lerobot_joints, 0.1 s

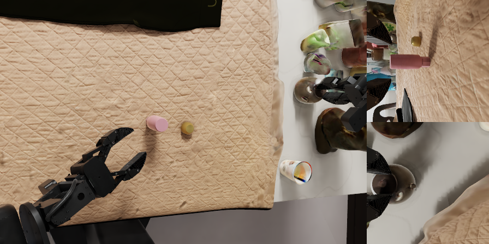R joints -20 -63 22 -56 56 -61 50, 322 -562 90, 0 0 -100, 71 71 0, 32. L joints -4 63 -78 -119 -160 5 -15, 178 25 118, 44 -76 -47, 86 50 0, 56. Camera 301 205 870, -9 -37 -92, 4 -93 37
{"right_j1.pos": -19.5, "right_j2.pos": -62.9, "right_j3.pos": 21.9, "right_j4.pos": -56.1, "right_j5.pos": 55.8, "right_j6.pos": -61.1, "right_j7.pos": 49.6, "right_grip.pos": 30, "left_j1.pos": -4.1, "left_j2.pos": 62.6, "left_j3.pos": -77.9, "left_j4.pos": -118.9, "left_j5.pos": -159.7, "left_j6.pos": 5.4, "left_j7.pos": -15.2, "left_grip.pos": 54}

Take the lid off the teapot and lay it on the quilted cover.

{"right_j1.pos": -19.5, "right_j2.pos": -62.9, "right_j3.pos": 21.9, "right_j4.pos": -56.1, "right_j5.pos": 55.8, "right_j6.pos": -61.1, "right_j7.pos": 49.6, "right_grip.pos": 26, "left_j1.pos": -4.1, "left_j2.pos": 62.6, "left_j3.pos": -77.9, "left_j4.pos": -118.9, "left_j5.pos": -159.7, "left_j6.pos": 5.4, "left_j7.pos": -15.2, "left_grip.pos": 55}
